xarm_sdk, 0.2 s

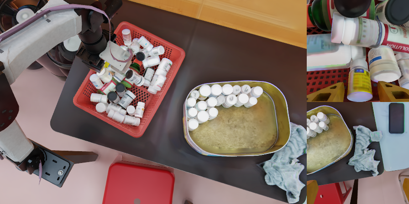R 277 -351 304, 45 1 -89, 1 -100 -1, 94. L 345 251 86, -7 -9 -99, -100 4 7, 37. Camera 164 8 768, 19 8 -98, 44 -90 1
right.set_servo_cartesian([277.4, -351.1, 304.4, -179.4, -27.0, 0.5])
right.set_gripper_position(850)
left.set_servo_cartesian([344.6, 251.3, 86.4, 175.9, -5.1, -91.9])
left.set_gripper_position(333)

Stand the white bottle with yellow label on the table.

left.set_servo_cartesian([344.7, 251.2, 86.4, 175.9, -5.1, -91.9])
left.set_gripper_position(162)
